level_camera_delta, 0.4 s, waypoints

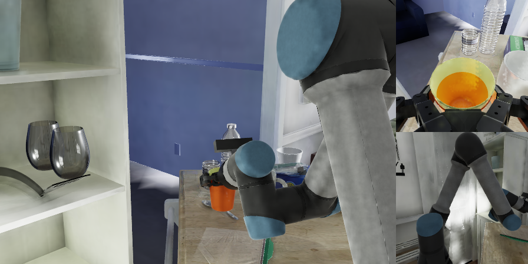R 66 388 1020, -18 50 85, 98 -1 21, 73. Camera 501, 0 24 97, 100 0 0

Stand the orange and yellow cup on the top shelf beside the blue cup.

R477341428501500500460
